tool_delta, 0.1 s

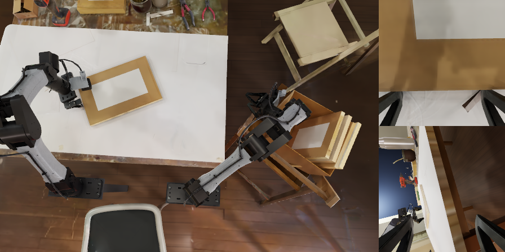R 245 1002 360, -71 34 62, 26 94 -23, 76. L -492 1021 394, 13 99 5, 37 0 -93, 98. Camera 1039, -1 97 24, 100 1 0

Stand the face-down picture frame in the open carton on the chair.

R500500500500500500501 L548489500498507508501
